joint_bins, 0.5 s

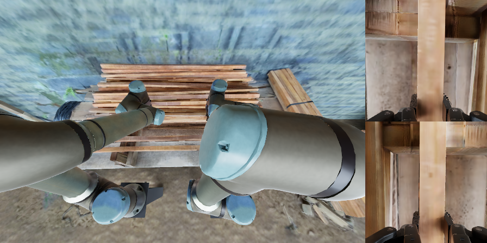R joints 79 -76 120 -134 -90 -101, 499 -208 112, 0 0 -100, -100 -2 0, 31. L joints 69 -77 121 -134 -90 68, 491 202 109, 0 0 -100, 100 2 0, 32. Camera 66 -27 826, 49 0 -87, 0 -100 0

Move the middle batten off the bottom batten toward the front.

128 121 126 137 128 128 0 128 122 125 138 128 128 1
